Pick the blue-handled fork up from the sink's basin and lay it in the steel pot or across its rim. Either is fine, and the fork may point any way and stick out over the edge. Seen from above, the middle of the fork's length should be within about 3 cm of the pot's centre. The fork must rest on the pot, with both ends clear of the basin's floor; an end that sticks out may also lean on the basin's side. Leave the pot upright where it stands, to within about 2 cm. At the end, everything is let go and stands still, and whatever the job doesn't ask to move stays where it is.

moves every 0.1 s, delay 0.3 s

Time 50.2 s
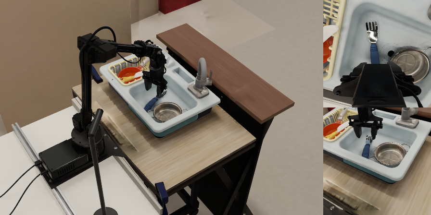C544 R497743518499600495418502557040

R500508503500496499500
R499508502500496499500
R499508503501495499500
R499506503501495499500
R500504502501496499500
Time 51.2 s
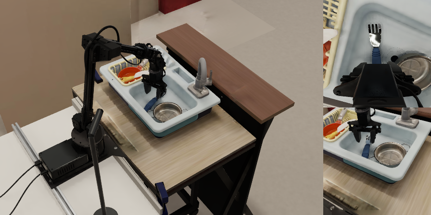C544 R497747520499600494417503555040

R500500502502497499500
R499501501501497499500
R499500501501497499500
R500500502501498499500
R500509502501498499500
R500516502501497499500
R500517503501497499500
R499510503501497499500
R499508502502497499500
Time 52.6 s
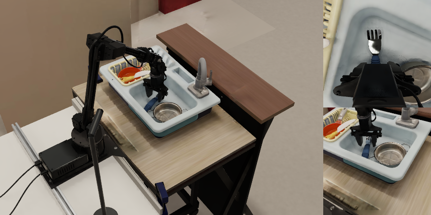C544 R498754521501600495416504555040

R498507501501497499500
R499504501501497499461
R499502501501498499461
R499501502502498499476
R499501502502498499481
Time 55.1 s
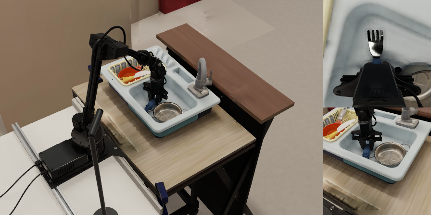C544 R498756521501600494416504555020

R520484476503498497490
R520493473
R517497477502499499490
R513500479
R512502481
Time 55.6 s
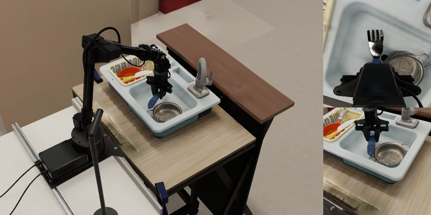C544 R504745514502600497415503553020

R509502486
R507501489502499498490
R505501493
R503503497
R502505499502498498490
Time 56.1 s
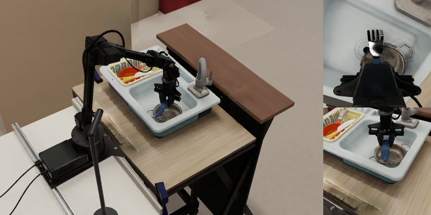C544 R509746505500600495415503552020

R501507498
R502507498
R502507499
R501506499
R500503500
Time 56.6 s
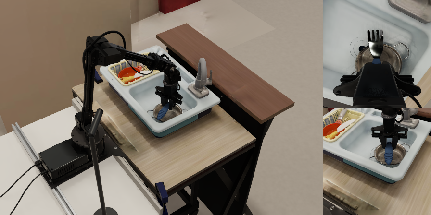C544 R510747504503600497415504552020

hold
hold
hold
R501501501502498499514
R500500500501499499514
R500500500500500499512
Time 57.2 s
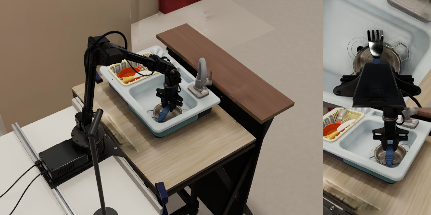C544 R510748503503600497415504552020

hold
hold
hold
hold
R500490500501500500506
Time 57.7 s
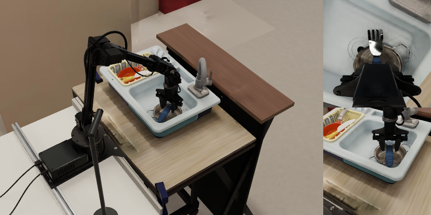C544 R510748504503600498414503551033

R500481500501500500506
R498466503500500500521
R496453507500500500519
R497458510501499498511
R496470509
R496485506
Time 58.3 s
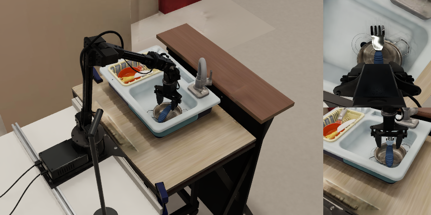C544 R509739503500600497415502552055

R498493503
R499497500
R499497500
R499497500
R500497500
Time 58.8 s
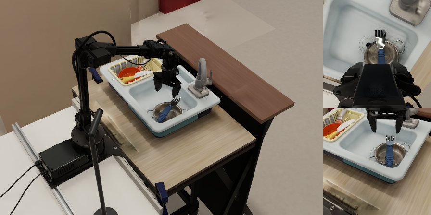C544 R508732506502600498415503552056

R500497500
R499498500
R499498500
R499498500
R499498500
R499498500
R499498500
R499498500
R499498500
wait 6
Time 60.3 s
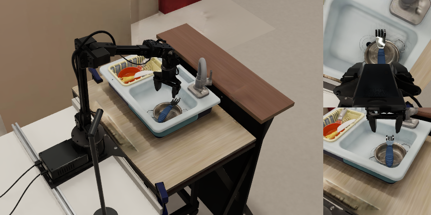C544 R508732506502600498414503552056

hold
hold
hold
hold
hold
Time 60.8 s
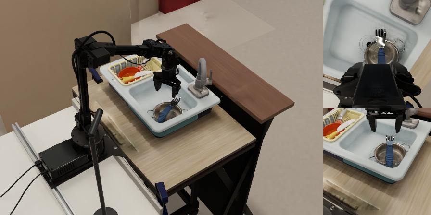C544 R508731506502600498414503552056

done
